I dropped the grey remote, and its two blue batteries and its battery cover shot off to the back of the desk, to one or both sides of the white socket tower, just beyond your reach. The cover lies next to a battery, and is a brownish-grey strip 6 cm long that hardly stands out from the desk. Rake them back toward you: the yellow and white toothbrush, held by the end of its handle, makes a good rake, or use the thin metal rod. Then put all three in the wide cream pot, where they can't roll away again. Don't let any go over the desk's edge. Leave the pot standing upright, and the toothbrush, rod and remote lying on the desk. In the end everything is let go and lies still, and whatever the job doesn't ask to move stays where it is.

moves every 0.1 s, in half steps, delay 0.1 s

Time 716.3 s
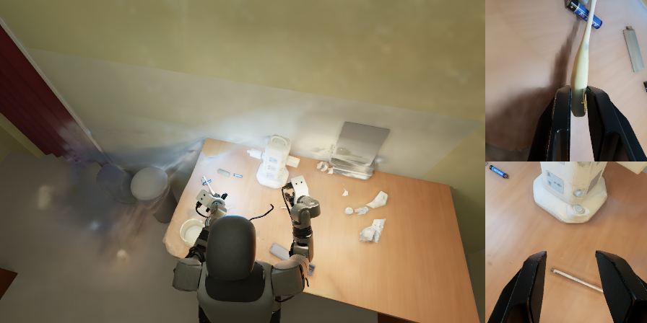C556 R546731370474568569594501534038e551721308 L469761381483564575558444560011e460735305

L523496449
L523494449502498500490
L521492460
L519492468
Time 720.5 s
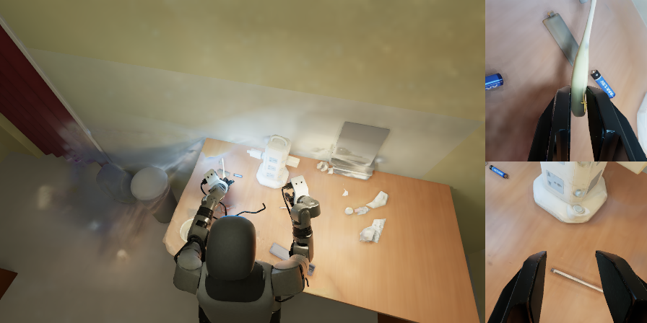C556 R546731370474568569594501534038e551721308 L480757399514563576576444533011e460721323

L502530500
L501520496
L501510492
L500502480
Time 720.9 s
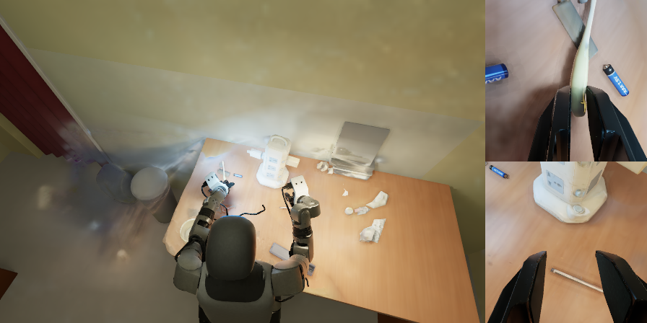C556 R546731370474568569594501534038e551721308 L480762399514563576575443534011e461722322

L500502467
L504502455
L505500452
L507498462
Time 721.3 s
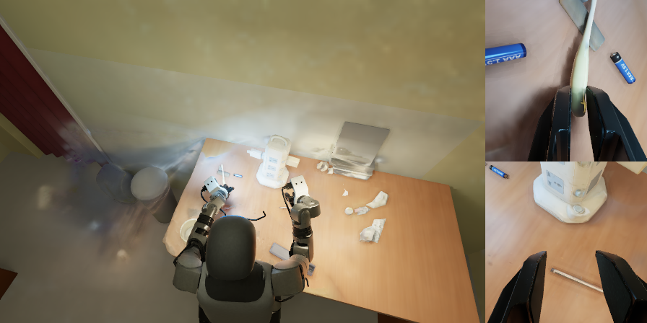C556 R546731370474568569594501534038e551721308 L480762393513563576576444534011e459727317

L506496468
L505498473
L503498473
L502500477
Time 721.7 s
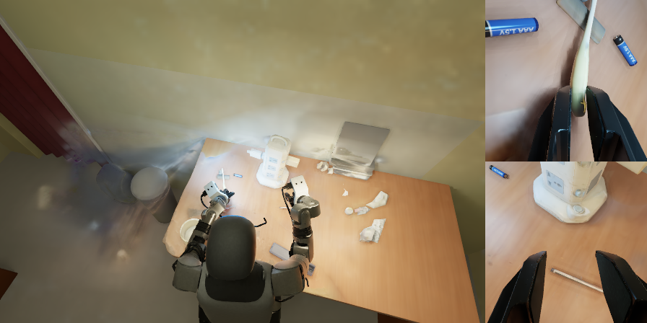C556 R546731370474568569594501534038e551721308 L480762388513563576576444533011e457731312

L503500483
L503502483
L501504482
L502506479
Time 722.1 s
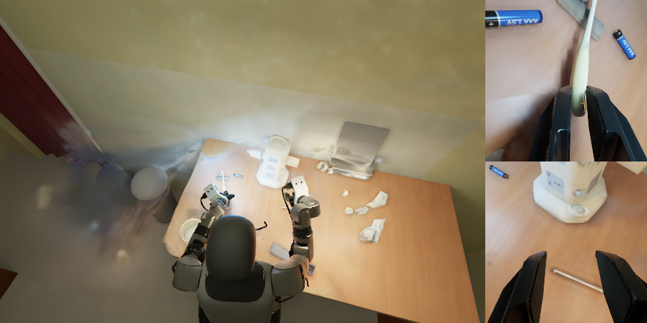C556 R546731370474568569594501534038e551721308 L480761385513563577576444533011e456733309

L503506483
L502506489
L501506494
L501506494
